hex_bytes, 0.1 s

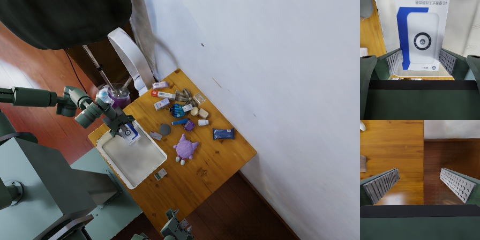R 20 1142 -146, 23 95 20, 64 1 -77, 85. L -275 1158 278, 5 100 -6, -74 0 -67, 67. Camera 1239, 0 96 28, 100 0 0

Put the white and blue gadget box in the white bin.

8008008008008008000007E37F188F8057F87FC49E
